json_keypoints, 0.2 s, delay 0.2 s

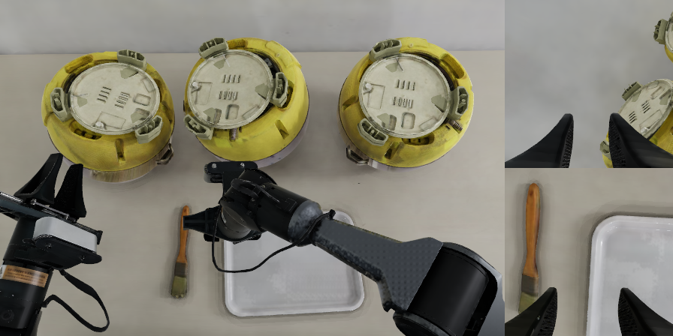R 238 61 114, 10 21 -97, 10 -98 -20, 45. L 245 261 346, 99 -13 1, -5 -47 -88, 26. Camera -3 -11 863, 44 4 -90, 2 -100 -4
{"right": {"points": [225.1, 36.2, 230.3, 234.4, 92.9, 120.1, 240.7, 29.8, 107.2]}, "left": {"points": [126.4, 276.8, 344.8, 244.2, 250.3, 326.2, 246.5, 272.0, 366.6]}}

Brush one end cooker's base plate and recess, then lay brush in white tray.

{"right": {"points": [229.7, 124.5, 186.8, 236.0, 175.6, 73.7, 237.5, 112.1, 63.4]}, "left": {"points": [147.2, 269.5, 369.5, 266.3, 244.3, 359.9, 263.7, 256.1, 403.8]}}
